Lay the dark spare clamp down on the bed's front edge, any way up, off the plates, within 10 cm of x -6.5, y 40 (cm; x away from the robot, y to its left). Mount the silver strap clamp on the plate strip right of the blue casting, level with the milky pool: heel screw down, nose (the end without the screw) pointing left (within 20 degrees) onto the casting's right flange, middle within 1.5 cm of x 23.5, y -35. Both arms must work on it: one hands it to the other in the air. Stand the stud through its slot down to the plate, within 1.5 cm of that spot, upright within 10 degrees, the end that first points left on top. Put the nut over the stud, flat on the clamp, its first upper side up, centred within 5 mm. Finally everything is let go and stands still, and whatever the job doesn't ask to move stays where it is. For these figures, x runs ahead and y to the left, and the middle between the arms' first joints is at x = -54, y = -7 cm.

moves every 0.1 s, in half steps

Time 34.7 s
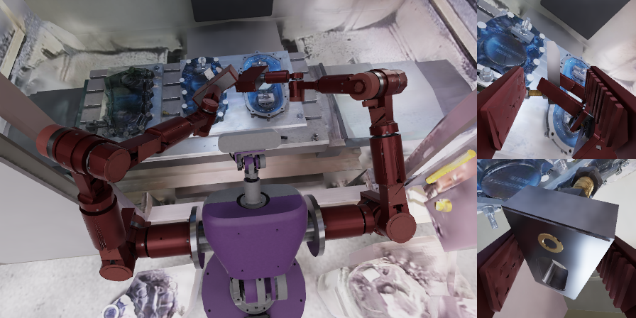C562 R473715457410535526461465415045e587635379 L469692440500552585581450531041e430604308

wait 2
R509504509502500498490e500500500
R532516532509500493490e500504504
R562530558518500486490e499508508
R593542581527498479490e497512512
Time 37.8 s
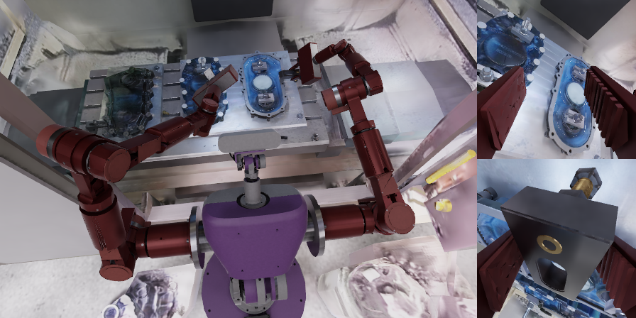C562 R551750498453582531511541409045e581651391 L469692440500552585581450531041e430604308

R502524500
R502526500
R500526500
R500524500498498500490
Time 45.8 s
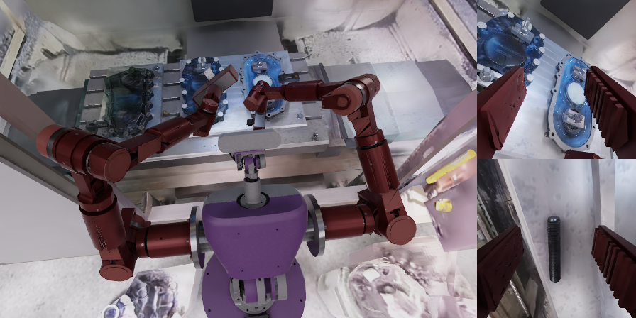C562 R510760419500600500509500600049e569632371 L469692440499552585581450531041e430604308

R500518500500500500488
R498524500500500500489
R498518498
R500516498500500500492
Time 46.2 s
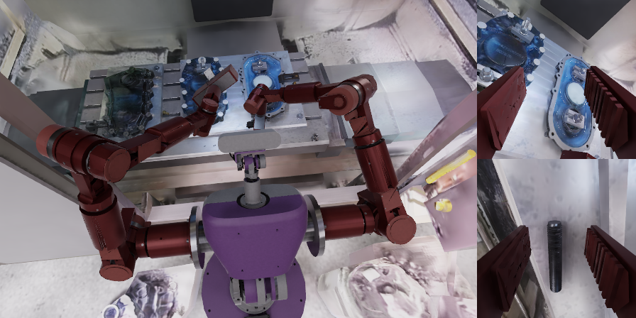C562 R510764418500600500509500600036e567634372 L469692440499552585581450531041e430604308

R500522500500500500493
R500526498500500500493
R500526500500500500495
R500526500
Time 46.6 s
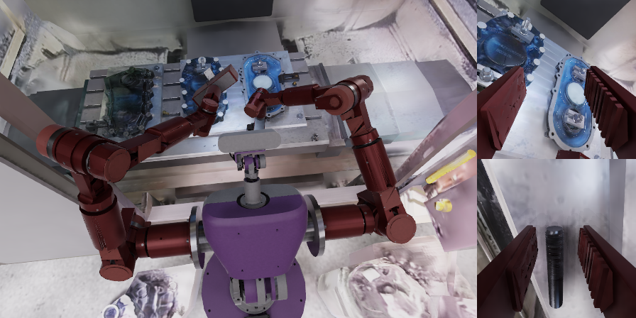C562 R510769418500600500509500600028e566636374 L469692440499552585581450531041e430604308

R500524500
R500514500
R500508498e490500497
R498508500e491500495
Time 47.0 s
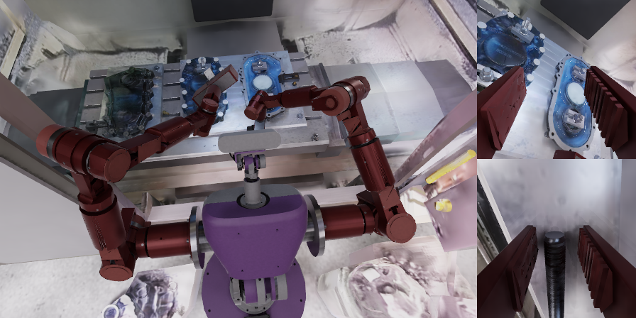C562 R510773418500600500509500600028e565637374 L469692440499552585581450531041e430604308

R498506500500500500472
R500502500500500500472
R500500500500500500487
R500500500500500500487
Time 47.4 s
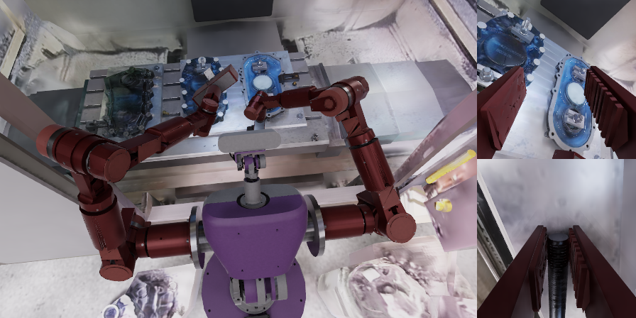C562 R510773418501600500509500600014e564637374 L469692440499552585581450531041e430604308

R500500500500500500487
R500488500
R500476500
R500472500
R500472500
R500472502
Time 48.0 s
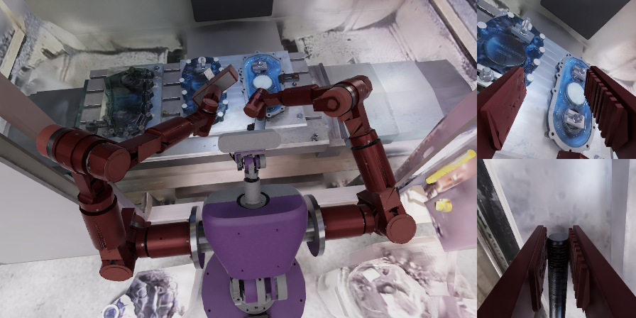C562 R511768418501600500509500600014e565635372 L469692440499552585581450531041e430604308

R500472502
R500482500
R500494500
hold
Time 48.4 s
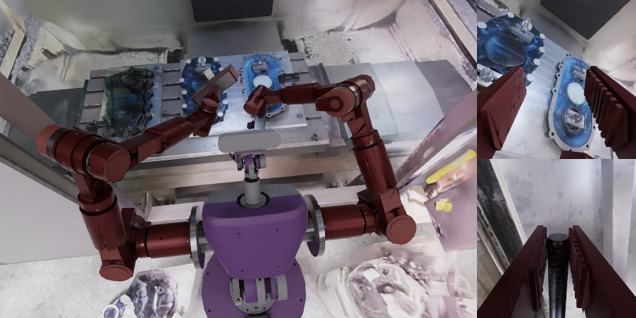C562 R511765418501600500509500600014e566634372 L469692440499552585581450531041e430604308

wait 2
R502498500498500502490e508500503
R504492504493502507490e523502511
R507484511484504516490e542504521
R510474517477506525490e561510531
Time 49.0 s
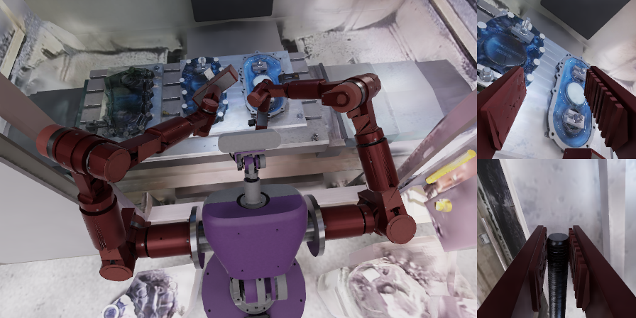C562 R511762419492599492509509599014e572634375 L469692440499552585581450531041e430604308

R511464525474508533490e576514535
R514454534473508541490e590520539
R517444544476508548490e599526536
R524434555480508554490e605530532
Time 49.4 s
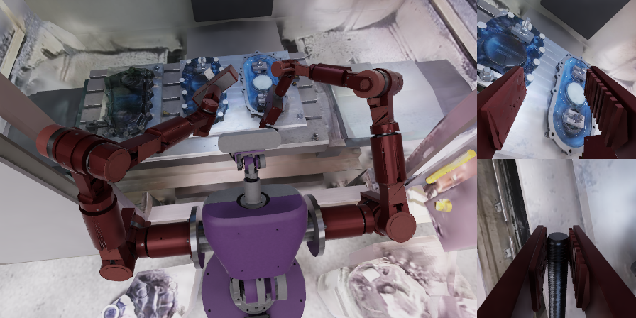C562 R514752427461589475506529595014e591639382 L469692440499552585581450531041e430604308

R531426566485510559490e606534526
R540422575493512560490e602536520
R549420580499512556490e595536513
R555426577504512551490e584536508
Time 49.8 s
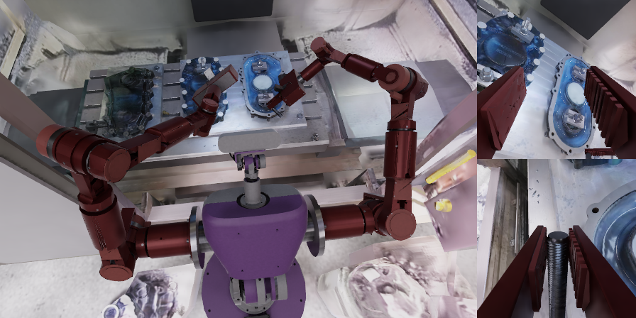C562 R522735442427564476499534594014e610646386 L469692440499552585581450531041e430604308

R557438567507512541490e570530504
R548452552506510531490e552524500
R531472532504506519490e530516502
R513490514501502506490e512508501
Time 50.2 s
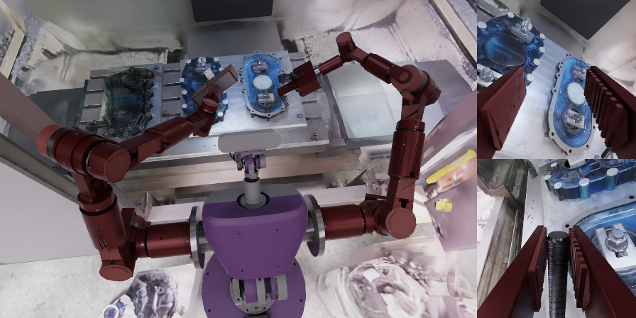C562 R531728451415550483499530595014e620650386 L469692440499552585581450531041e430604308

R504496502
hold
hold
hold
R499500506502502504490e504506502
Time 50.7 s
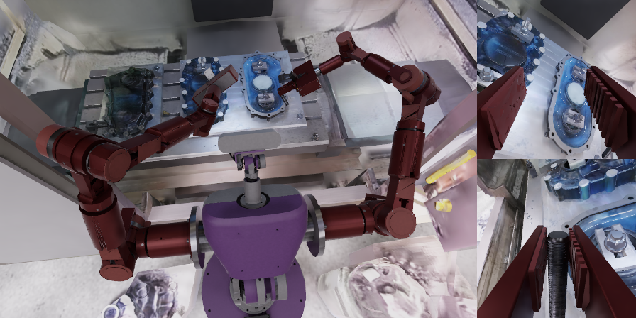C562 R531727451415550483498530595014e621650386 L469692440499552585581450531041e430604308

R493496523506504515490e507516507
R491492545511510525490e513532514
R494490566514516532490e518544516
R506490585518524536490e522552519
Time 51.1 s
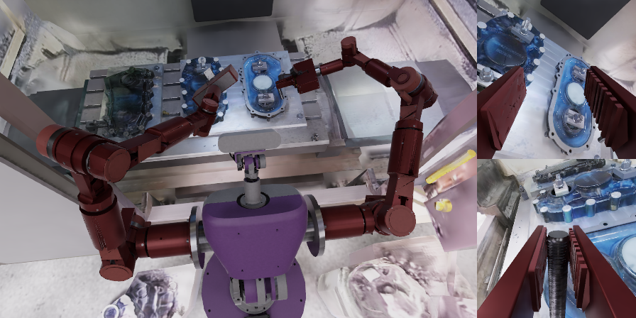C562 R529725462406533495501520598014e623657389 L469692440499552585581450531041e430604308

R520494601522530537490e524560517
R538500607522534533490e524564517
R554506609523538529490e525562513
R564512604519538524490e523558511
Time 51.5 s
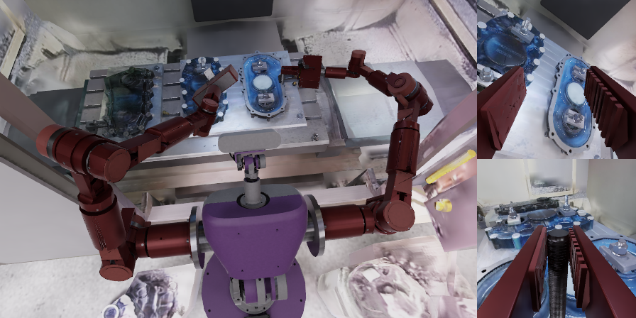C562 R535725482403511519520506598014e628668392 L469692440499552585581450531041e430604308

R566516588516534518490e519552506
R557516565513528512490e516538504
R538510539507516505490e510522501
R514504516502506502490e504508500
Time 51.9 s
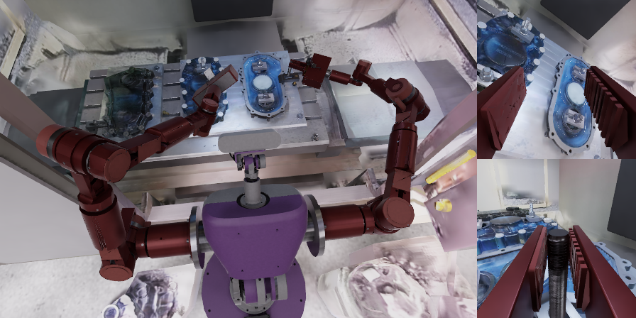C562 R546728496408500539539500592014e631677393 L469692440499552585581450531041e430604308

hold
hold
hold
hold
R500508502
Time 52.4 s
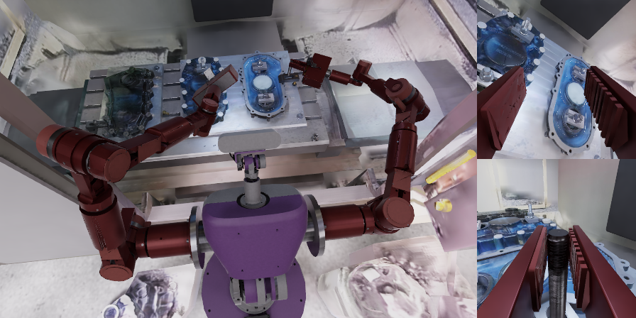C562 R546728497408500539539500592014e631677393 L469692440499552585581450531041e430604308

R500516504500500498490
R502518504
R502516502
R500514502
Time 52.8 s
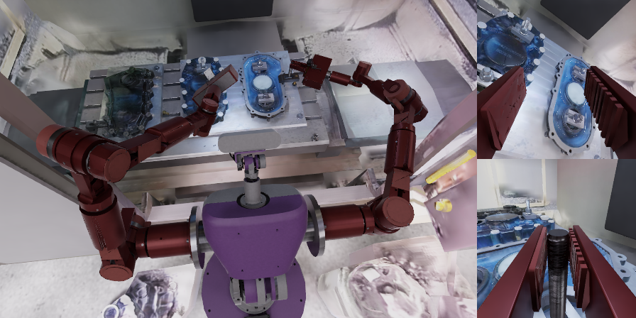C562 R548731498408500540540499592014e630679393 L469692440499552585581450531041e430604308

R500514500
R498518500
R498520500
R500526500
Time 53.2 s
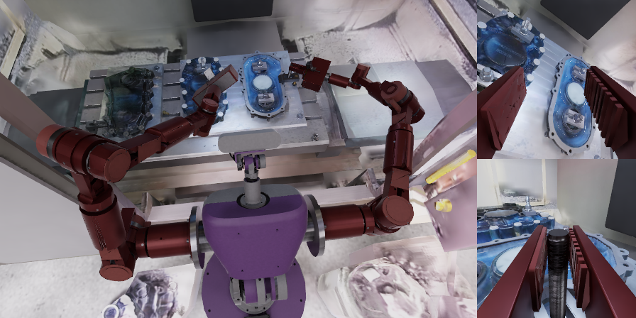C562 R547735498408500540540499592014e630682394 L469692440499552585581450531041e430604308

R500526500
R500528500
R500528500
R500528500
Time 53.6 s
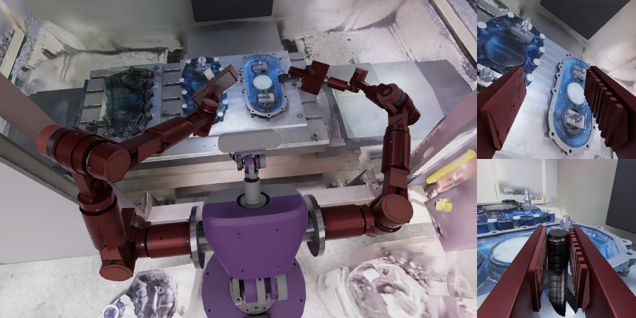C562 R547741498408500540540499592014e629687395 L469692440499552585581450531041e430604308

R500528500
R500526500
R500524500
R500518498
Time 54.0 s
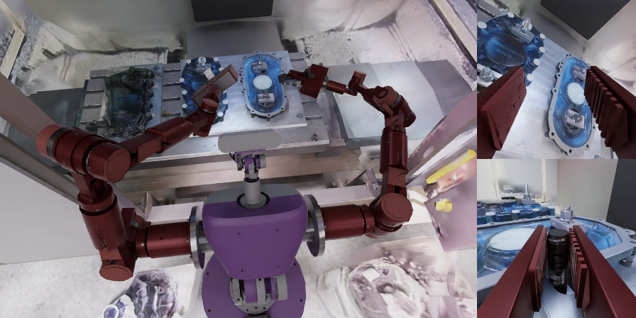C562 R547746498408501540539499592014e628690396 L469692440499552585581450531041e430604308

R498514498
R498506500498500500524
R500502500498500500524
R502500500500500500512
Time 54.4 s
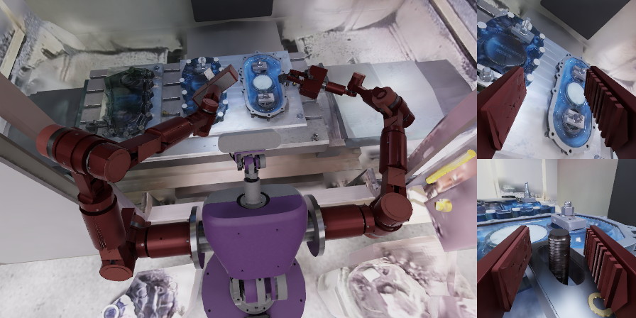C562 R547747497408501539539500592037e627691396 L469692440499552585581450531041e430604308

hold
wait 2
R500490500
R500480500
R498476500
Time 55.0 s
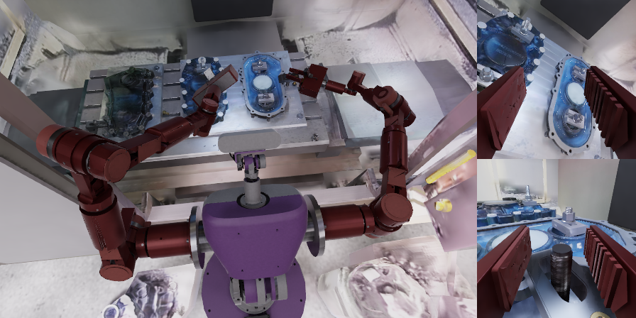C562 R546745497408500539539500592037e627690396 L469692440499552585581450531041e430604308

R500476500
R500476502
R502474502
R500476500
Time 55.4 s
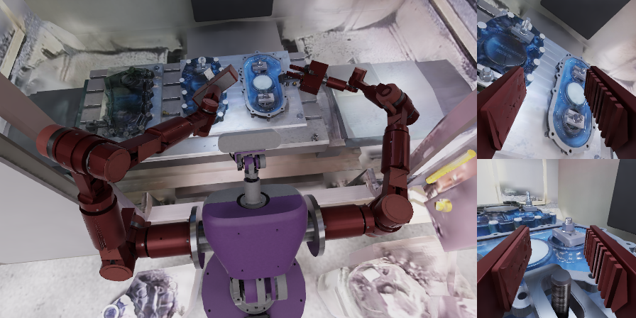C562 R546740498408500539539500592037e628686395 L469692440499552585581450531041e430604308

R500476500
R500476500
R502474500
R502486500
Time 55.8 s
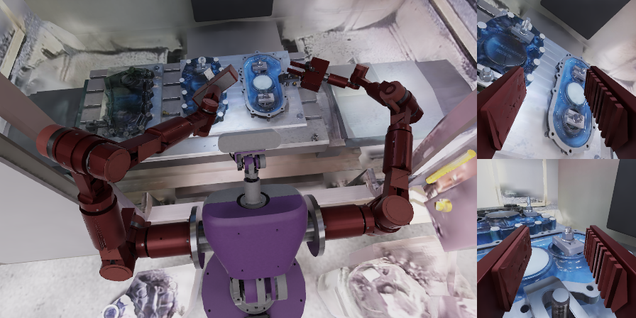C562 R546734498408500539539499592037e629682394 L469692440499552585581450531041e430604308

R502496500
hold
hold
R487500488500496496500e496490500
R455502454500486486500e486462498
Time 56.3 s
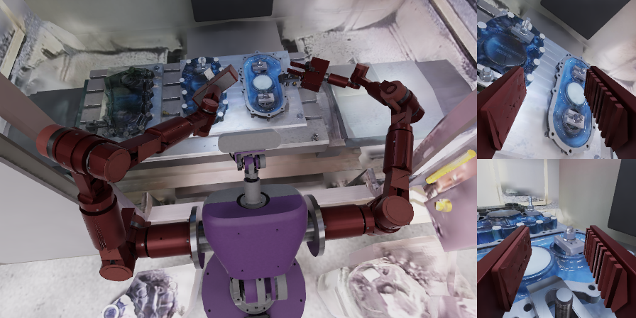C562 R545735495407503537537499593037e628679394 L469692440499552585581450531041e430604308

R424506411497472473500e472428495
R417514369496462463500e459398487
R438526342498458451500e449372474
R484538327497460439500e443354455
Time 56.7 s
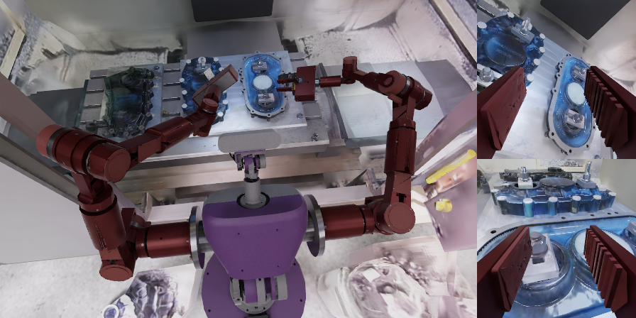C562 R531739471405527514513495599037e622661391 L469692440499552585581450531041e430604308

R543542326498464433500e441346435
R599536340500472432500e441352417
R639524359500480432500e443364403
R657506379499490437500e447384399
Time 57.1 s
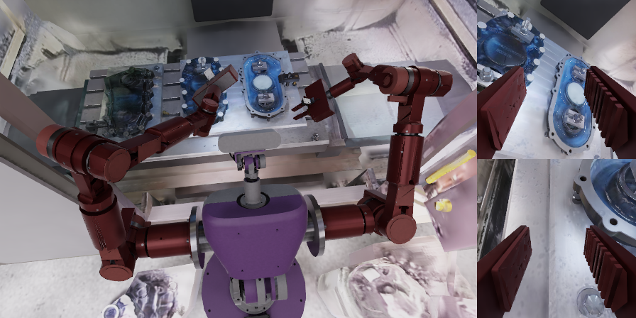C562 R553747433432573494489498599037e609629373 L469692440499552585581450531041e430604308

R655492401502496450500e455408404
R625486428502500462500e467434422
R576488457501502478500e480464451
R530494485501502492500e492486481
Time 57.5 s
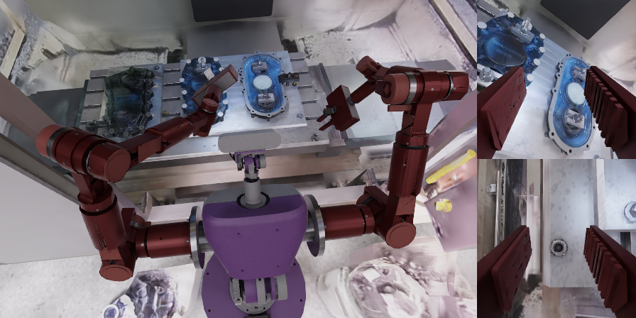C562 R576745420452587494489500599037e602616359 L469692440499552585581450531041e430604308

R504498498
hold
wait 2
R500512502500510500500
R500524502500520500500
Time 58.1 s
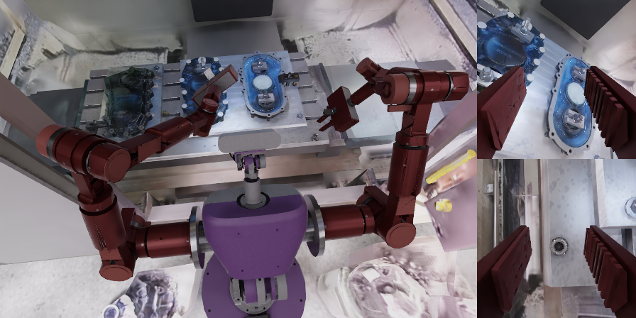C562 R576747421452587497494500600037e602616359 L469692440499552585581450531041e430604308

R498518500500516500500
R498518502500516500500
R498524504500522500500
R500518502498516500500
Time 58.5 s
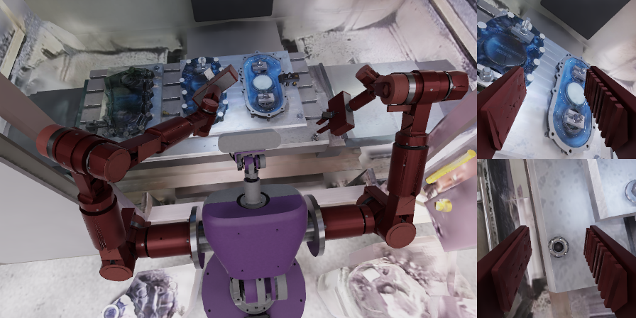C562 R575751421452588503507500600037e602616359 L469692440499552585581450531041e430604308

R500518502498516500500
R498526502500520500500
R498518500500514500500
R498518502500512500500
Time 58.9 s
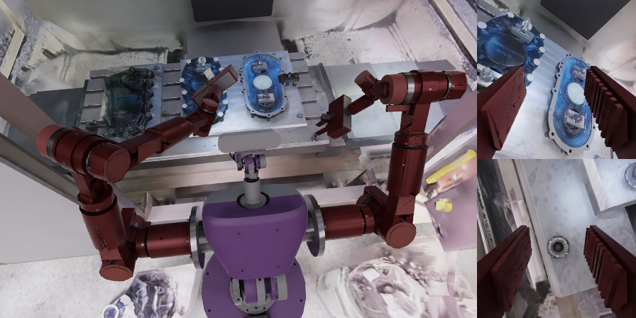C562 R575755422453588509519500598037e602616360 L469692440499552585581450531041e430604308

R500524504500516500500
R500518500500512500500
R500518500
R500524500500504500500
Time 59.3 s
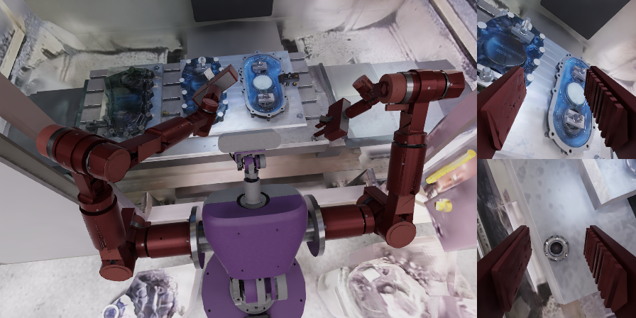C562 R575759422454588512525500597037e602617361 L469692440499552585581450531041e430604308

R498528500
R498528498
R500528498
R500528500
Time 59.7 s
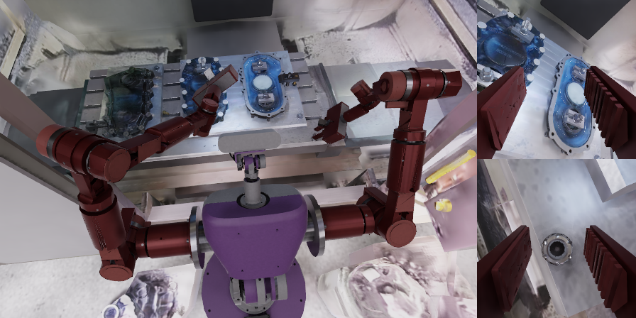C562 R575764422454588513526500596037e603620364 L469692440499552585581450531041e430604308

R500526500
R500526500
R500520500
R500514500
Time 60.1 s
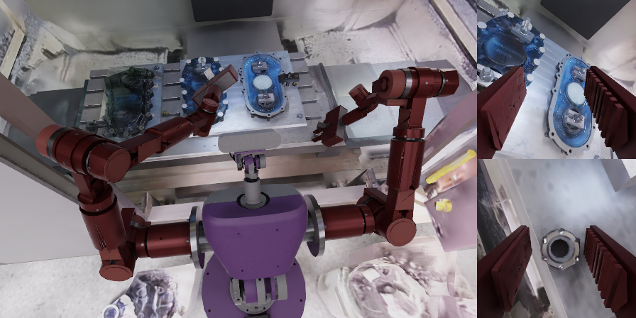C562 R575770421454588512526500596037e605623368 L469692440499552585581450531041e430604308

R500506500500500500463
R500502500500500500463
R500500500500500500475
R500500500500500500475
R500500500500500500475
R500488500
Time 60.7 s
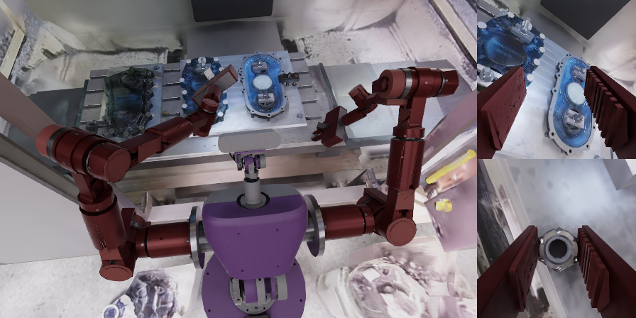C562 R575770421454588512526500596026e605623368 L469692440499552585581450531041e430604308

R500478500
R500474500
R500474500
R500472500
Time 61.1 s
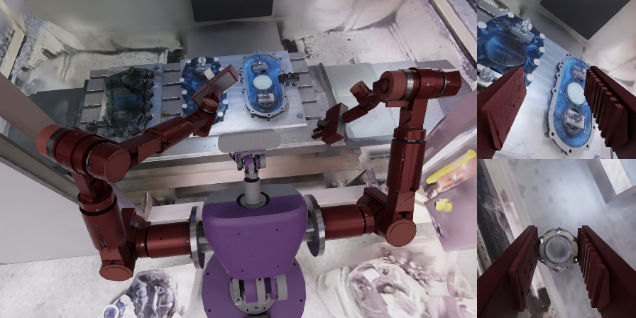C562 R574765422453587513526500596026e604620365 L469692440499552585581450531041e430604308

R500472500
R500474500
R500474500
R500474500
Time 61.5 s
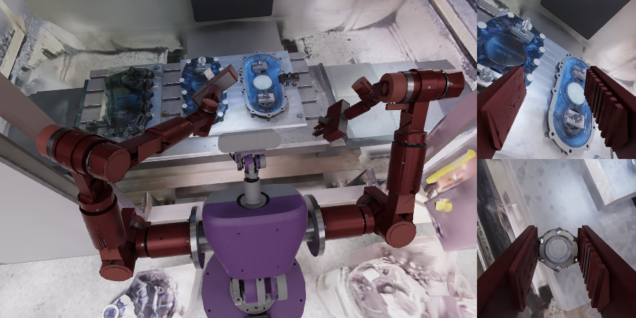C562 R574760422453587513526500596026e602618362 L469692440499552585581450531041e430604308

R500472500
R500484500
R500496502
hold
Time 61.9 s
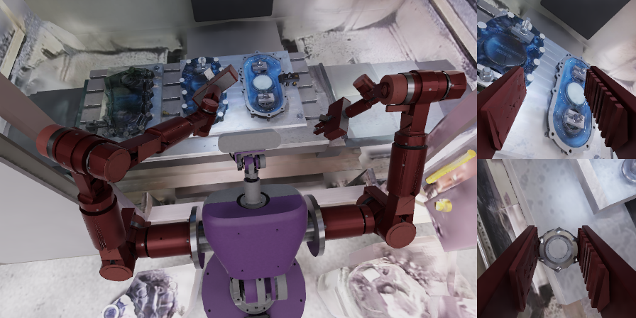C562 R574757422453587513526500596026e601616359 L469692440499552585581450531041e430604308

hold
R499498508500502500490e496500502
R500494530500506498490e491504507
R499490562500510496490e484510516
R493486590502514496490e475516525
